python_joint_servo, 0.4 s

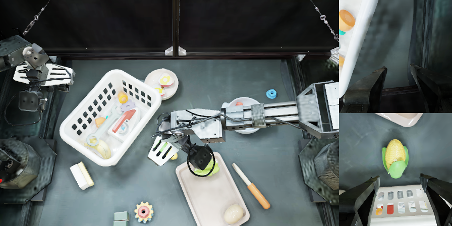R joints -5 26 -5 -6 60 -145, 53 33 80, 10 15 -98, -81 58 0, 61. L joints 57 -22 41 3 68 149, 206 347 137, 6 1 -100, 6 100 1, 35. Camera -222 7 851, 44 1 -90, 1 -100 -1
right.servo_j([-0.079, 0.450, -0.090, -0.098, 1.044, -2.530])
right.gripper.move(0.061)
left.servo_j([0.997, -0.381, 0.719, 0.048, 1.186, 2.596])
left.gripper.move(0.035)

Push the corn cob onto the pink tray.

right.servo_j([-0.089, 0.450, -0.090, -0.100, 1.046, -2.539])
left.gripper.move(0.036)
